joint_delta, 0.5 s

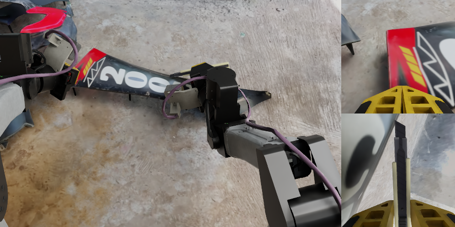R joints 12 104 45 31 4 -103, 466 -140 90, 88 12 -46, 40 33 86, 15. L joints 3 110 67 -8 30 26, 473 169 82, 58 -47 -66, -59 -80 5, 0. Camera 4 11 856, 42 -9 -91, -4 -100 8

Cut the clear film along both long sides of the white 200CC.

R472504475490473480485 L498514494462474500500
